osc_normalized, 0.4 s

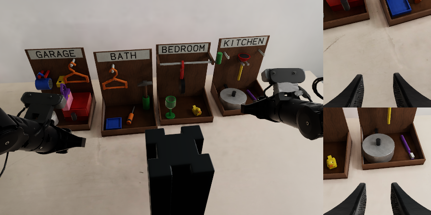R 337 -310 166, 83 -1 -56, -2 -100 -2, 27. L 275 204 134, 59 -12 -80, -20 -98 0, 33. Camera -132 -8 579, 76 -5 -65, -7 -100 0

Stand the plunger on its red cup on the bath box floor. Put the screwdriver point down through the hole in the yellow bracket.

[0.600, -0.122, -0.235, -0.017, -0.105, 0.040, 0.47, 0.445, -0.407, -0.234, 0.037, 0.017, -0.013, 0.36]
